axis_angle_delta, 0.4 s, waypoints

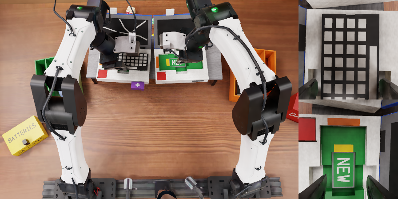R 420 -68 153, 7 35 -93, 100 2 8, 45. L 424 120 128, -3 -45 -89, -100 8 0, 72. Camera 24 27 902, 31 1 -95, -2 -100 -2

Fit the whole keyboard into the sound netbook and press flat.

right position: 0.0 0.0 0.0; gripper: 4.4
left position: -0.1 0.0 -0.2; rotation: -0.04 1.00 0.06 0.3; gripper: 7.2
